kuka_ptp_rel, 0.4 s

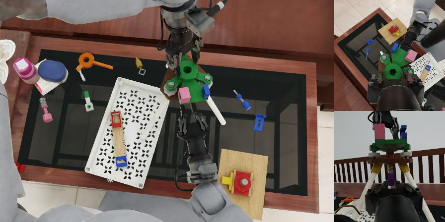R joints -48 68 -42 73 24 36 22, 454 94 177, 80 60 4, 60 -80 -6, 19. L joints -31 -53 76 -81 -25 16 71, 486 112 300, -16 -22 -96, -92 39 6, 54. Camera 120 -5 1193, 26 12 -96, 43 -90 0

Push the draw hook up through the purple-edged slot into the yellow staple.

R: PTP_REL {A1 -2.17, A2 -0.57, A3 3.88, A4 3.26, A5 -1.41, A6 -2.79, A7 -1.80}
R: GRIP(0.0)
L: PTP_REL {A1 -0.23, A2 0.11, A3 -0.13, A4 0.03, A5 -0.09, A6 -0.18, A7 0.22}
L: GRIP(12.6)
